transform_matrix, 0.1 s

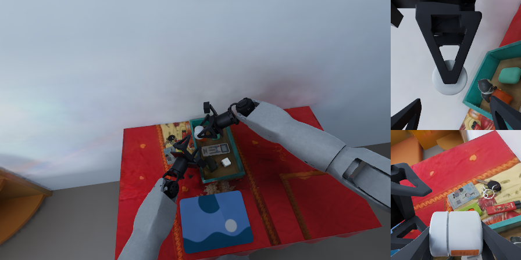R 599 -19 173, -2 85 -53, 94 -16 -29, 44. L 558 14 160, 83 -56 0, -34 -50 -80, 73. Base. Head -8 56. Camera 171 53 856, 54 -7 -84, -13 -99 -1
right matrix: 0.333 0.943 -0.020 0.599 0.509 -0.162 0.845 -0.019 0.794 -0.292 -0.534 0.173; gripper: 0.044
left matrix: -0.444 -0.341 0.828 0.558 -0.661 -0.500 -0.560 0.014 0.605 -0.796 -0.003 0.160; gripper: 0.073
base: 0.000 0.000 0.000
head: -0.143 0.977

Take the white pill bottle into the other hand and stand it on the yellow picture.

right matrix: 0.335 0.942 -0.021 0.599 0.510 -0.162 0.845 -0.019 0.793 -0.294 -0.535 0.173; gripper: 0.034
left matrix: -0.445 -0.340 0.829 0.577 -0.660 -0.501 -0.560 0.002 0.605 -0.796 -0.002 0.156; gripper: 0.074
